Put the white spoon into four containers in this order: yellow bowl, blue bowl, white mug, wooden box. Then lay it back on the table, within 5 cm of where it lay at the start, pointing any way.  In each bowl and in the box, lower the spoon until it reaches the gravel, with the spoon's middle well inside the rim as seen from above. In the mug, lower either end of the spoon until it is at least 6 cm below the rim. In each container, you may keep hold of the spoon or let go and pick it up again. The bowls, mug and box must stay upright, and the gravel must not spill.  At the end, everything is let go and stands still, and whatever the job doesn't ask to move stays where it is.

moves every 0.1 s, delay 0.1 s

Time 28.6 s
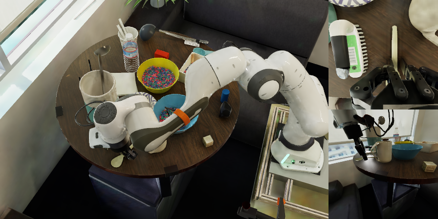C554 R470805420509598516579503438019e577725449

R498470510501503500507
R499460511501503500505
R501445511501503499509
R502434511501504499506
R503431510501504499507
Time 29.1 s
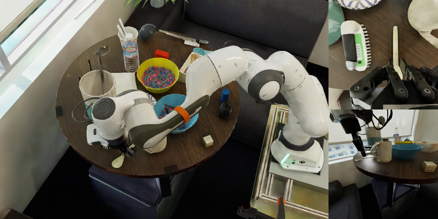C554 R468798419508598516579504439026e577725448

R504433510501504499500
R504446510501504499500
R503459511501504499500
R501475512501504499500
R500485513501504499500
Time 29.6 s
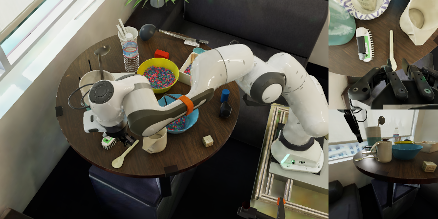C554 R469779419507598516579505439031e578725445

R500492514501504499500
R500493514501504498500
R501492514501504499500
R501491514501505499500
R502490514501505499500
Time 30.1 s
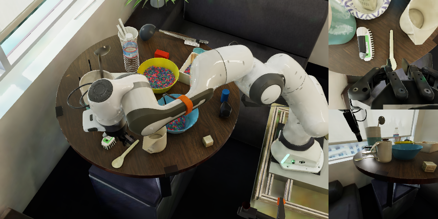C554 R469779419507598516579504439031e577726445

R502490514501505499500
R502490513501505499500
R502490513501505499500
R502490513501505499500
R502490513501505499500
R502490513501505499500
R501491511501504499500
R501495507501503500500
R500498503
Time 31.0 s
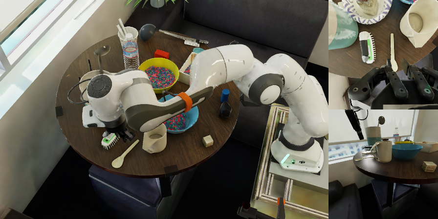C554 R469776421508598516578504438031e577726445

hold
hold
hold
hold
hold
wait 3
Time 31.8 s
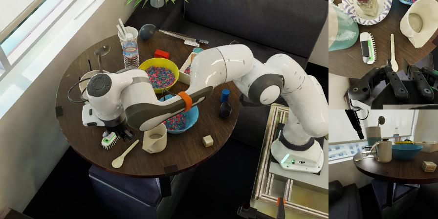C554 R469776422508598516577504437031e577727445

hold
hold
hold
hold
hold
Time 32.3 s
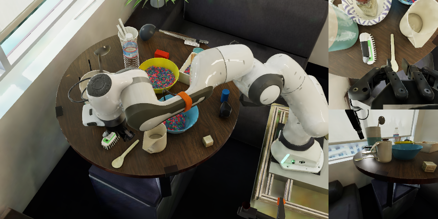C554 R469776422508598516577504436031e577727445

done
